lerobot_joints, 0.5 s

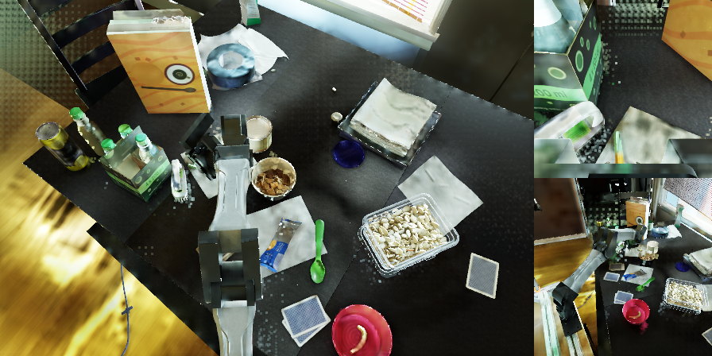R joints 22 161 141 -32 -45 -42, 547 323 23, 15 81 -56, 98 -17 0, 27. Camera 148 1 805, 46 17 -87, 31 -95 -1
{"j1.pos": 21.6, "j2.pos": 161.0, "j3.pos": 141.2, "j4.pos": -32.3, "j5.pos": -44.8, "j6.pos": -42.4, "grip.pos": 36}

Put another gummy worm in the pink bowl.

{"j1.pos": 21.9, "j2.pos": 161.5, "j3.pos": 140.4, "j4.pos": -30.9, "j5.pos": -45.0, "j6.pos": -42.2, "grip.pos": 39}
